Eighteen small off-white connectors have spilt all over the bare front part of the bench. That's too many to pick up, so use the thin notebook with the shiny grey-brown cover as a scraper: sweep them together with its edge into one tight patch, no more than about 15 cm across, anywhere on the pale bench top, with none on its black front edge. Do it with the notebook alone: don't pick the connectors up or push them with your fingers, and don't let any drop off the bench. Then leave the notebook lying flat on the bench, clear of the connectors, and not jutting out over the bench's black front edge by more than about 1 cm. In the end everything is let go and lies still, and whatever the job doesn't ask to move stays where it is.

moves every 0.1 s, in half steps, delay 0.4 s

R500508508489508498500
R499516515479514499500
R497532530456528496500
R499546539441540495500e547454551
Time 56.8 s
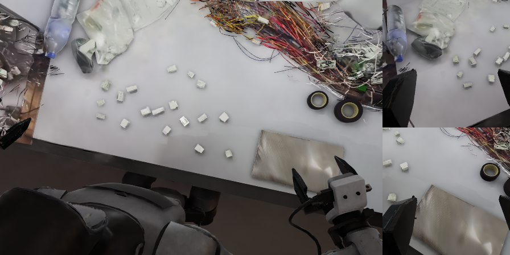C580 R541638243476561576596506526080e519624182 L391620271538559571587502452080e369617209

R498554537437542496500e550456575
R496560528440540499500
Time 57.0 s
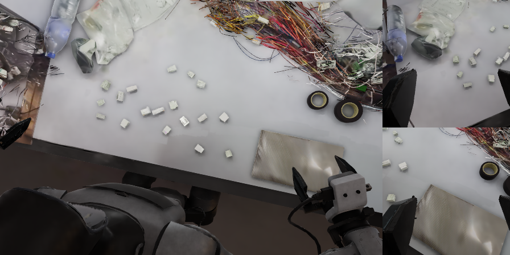C580 R542639244478563574597506524080e520624182 L391620271538559571587502452080e369617209

R500556516451534501500
R505552505457530502500
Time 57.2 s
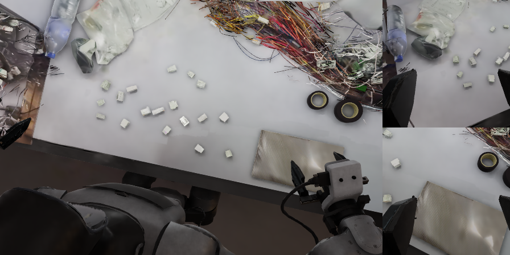C580 R542641248486573566599506514080e523621185 L391620271538559571587502452080e369617209

R508558506460526503500
R507558521464524504500
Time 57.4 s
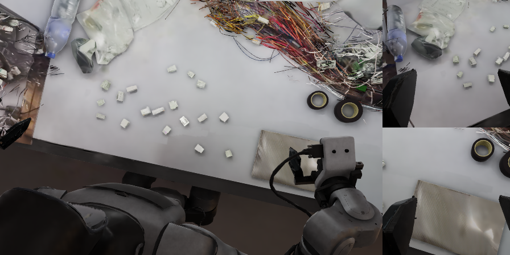C580 R542645253495584554600505502080e527617192 L391620271538559571587502452080e369617209

R520578524468520503500
R535596517471516500500
